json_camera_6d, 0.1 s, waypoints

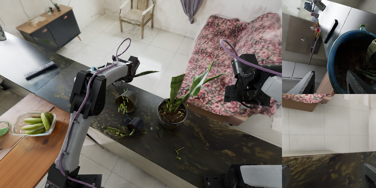R 437 24 594, 53 30 79, 81 9 -57, 89. L -219 -129 774, -88 -23 41, 33 33 89, 37. Camera 692, 0 -59 -80
{"right": {"position": [0.437, 0.024, 0.594], "rotation": [0.245, -0.949, 0.197, 0.813, 0.090, -0.575], "gripper": 0.089}, "left": {"position": [-0.219, -0.129, 0.774], "rotation": [0.336, -0.916, 0.219, 0.325, 0.331, 0.886], "gripper": 0.037}}

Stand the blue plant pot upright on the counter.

{"right": {"position": [0.437, 0.024, 0.594], "rotation": [0.226, -0.953, 0.201, 0.820, 0.075, -0.568], "gripper": 0.090}, "left": {"position": [-0.221, -0.130, 0.774], "rotation": [0.326, -0.920, 0.217, 0.323, 0.325, 0.889], "gripper": 0.036}}
